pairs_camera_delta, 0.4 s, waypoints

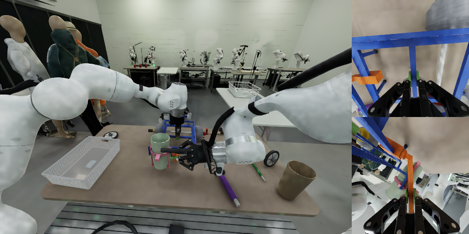R -10 171 579, -94 14 30, -3 86 -52, 15. L 13 131 826, -1 88 47, 6 -47 88, 15. Camera 571, 1 -88 -47

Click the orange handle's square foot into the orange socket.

R: position x=+1 y=+0 z=+0 rotation rx=+0.0 ry=+0.2 rz=-0.1 grip=-11 | L: position x=+0 y=+3 z=-2 rotation rx=-0.5 ry=+0.0 rz=+0.3 grip=-11
